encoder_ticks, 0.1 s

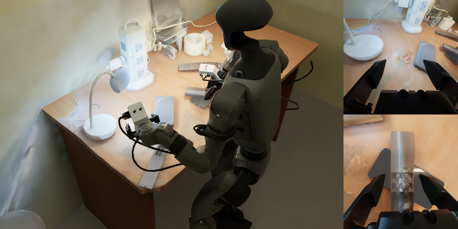R joints 1 -47 0 -38 69 68 -24, 196 -183 28, 46 15 -87, 31 -95 0, 72. L joints -15 26 17 -20 -8 53 -51, 302 138 83, 64 -62 -45, -61 -77 19, 81. Camera -218 807 898, 37 -63 -68, -86 -51 0
2063,1515,2053,1620,2828,2822,1778,72,1879,2349,2238,1821,1958,2650,1468,81

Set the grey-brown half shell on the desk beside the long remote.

2066,1519,2075,1636,2794,2799,1802,33,1880,2353,2246,1828,1952,2646,1457,82
